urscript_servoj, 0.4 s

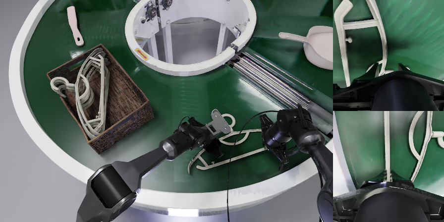R joints 7 97 -61 2 57 77, 307 -271 66, 7 2 -100, 95 29 8, 5. L joints -46 120 -89 -5 36 14, 336 -90 55, 39 -41 -83, 82 55 12, 34. Camera 3 10 879, 48 7 -87, 1 -100 -7
servoj([0.1300, 1.6895, -1.0653, 0.0287, 0.9917, 1.3448]) # right
rq_move(239) # right
servoj([-0.8070, 2.0986, -1.5607, -0.0852, 0.6286, 0.2360]) # left
rq_move(152) # left

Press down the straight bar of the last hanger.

servoj([0.1333, 1.7220, -0.9918, 0.0309, 0.8769, 1.3353]) # right
rq_move(238) # right
